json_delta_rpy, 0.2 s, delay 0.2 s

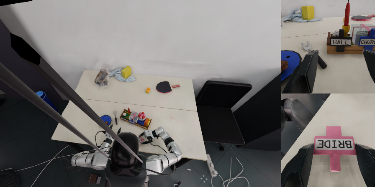R 203 -64 37, -30 82 -48, 94 35 2, 53. L 271 137 70, 96 -29 0, -29 -96 1, 62. Camera -119 -57 1012, 62 3 -79, 8 -100 3

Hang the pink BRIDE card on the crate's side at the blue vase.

{"right": {"position": {"x": 15.3, "y": 3.9, "z": 8.0}, "rotation": {"roll": -11.6, "pitch": -10.7, "yaw": 8.1}, "grip": 0.47}, "left": {"grip": 0.74}}
